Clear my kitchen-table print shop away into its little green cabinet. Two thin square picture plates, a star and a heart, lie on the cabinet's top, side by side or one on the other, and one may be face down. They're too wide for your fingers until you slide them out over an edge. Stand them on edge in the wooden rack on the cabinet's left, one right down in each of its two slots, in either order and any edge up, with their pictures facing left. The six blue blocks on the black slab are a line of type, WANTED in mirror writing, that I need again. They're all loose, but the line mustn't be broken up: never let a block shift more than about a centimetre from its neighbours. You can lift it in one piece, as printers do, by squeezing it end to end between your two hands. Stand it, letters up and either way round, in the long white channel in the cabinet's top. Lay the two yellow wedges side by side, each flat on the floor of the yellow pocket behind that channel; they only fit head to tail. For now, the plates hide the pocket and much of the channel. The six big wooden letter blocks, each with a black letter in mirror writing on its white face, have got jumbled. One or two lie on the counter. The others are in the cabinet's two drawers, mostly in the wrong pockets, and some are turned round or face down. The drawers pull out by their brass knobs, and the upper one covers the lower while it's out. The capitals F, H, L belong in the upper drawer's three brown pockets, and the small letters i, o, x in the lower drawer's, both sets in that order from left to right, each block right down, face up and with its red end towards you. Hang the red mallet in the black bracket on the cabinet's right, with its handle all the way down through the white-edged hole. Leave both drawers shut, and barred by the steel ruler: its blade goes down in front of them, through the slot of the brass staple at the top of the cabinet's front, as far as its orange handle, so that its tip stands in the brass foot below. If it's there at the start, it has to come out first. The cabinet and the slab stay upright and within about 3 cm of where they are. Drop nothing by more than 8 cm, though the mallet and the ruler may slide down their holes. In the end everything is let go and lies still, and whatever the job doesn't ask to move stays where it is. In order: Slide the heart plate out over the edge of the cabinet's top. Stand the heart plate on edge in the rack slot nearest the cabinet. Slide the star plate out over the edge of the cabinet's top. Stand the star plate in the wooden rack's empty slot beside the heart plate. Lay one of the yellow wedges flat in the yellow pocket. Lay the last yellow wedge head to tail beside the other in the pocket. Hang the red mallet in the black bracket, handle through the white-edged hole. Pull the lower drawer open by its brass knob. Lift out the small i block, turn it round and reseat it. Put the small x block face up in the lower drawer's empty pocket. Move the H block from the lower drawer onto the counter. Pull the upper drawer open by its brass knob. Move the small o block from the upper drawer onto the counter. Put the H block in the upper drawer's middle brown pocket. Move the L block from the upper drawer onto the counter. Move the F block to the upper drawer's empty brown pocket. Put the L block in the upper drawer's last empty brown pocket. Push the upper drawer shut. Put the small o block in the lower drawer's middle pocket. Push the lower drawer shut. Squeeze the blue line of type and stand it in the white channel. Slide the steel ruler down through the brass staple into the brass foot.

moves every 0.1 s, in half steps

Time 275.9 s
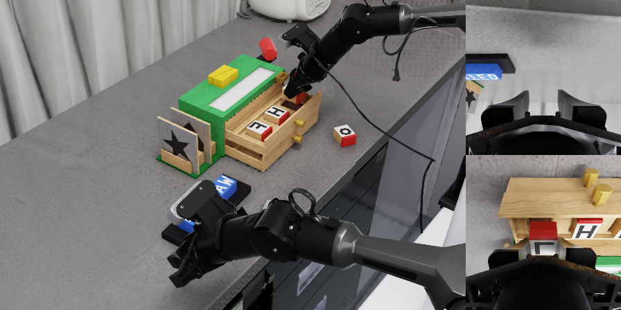C540 R533680524455585528444498417033 L481675403438566542445500417040

R501518510499504496490
R501514507
R500506506
R500502506
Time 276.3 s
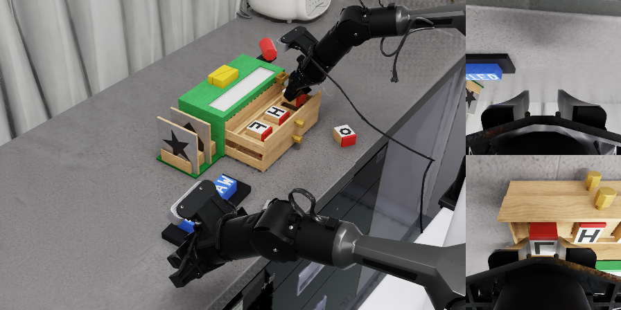C540 R533682524457586528443498418033 L481675403438566542445500417040

R500502506
R500502506
R500502506
R500500506
R501500504
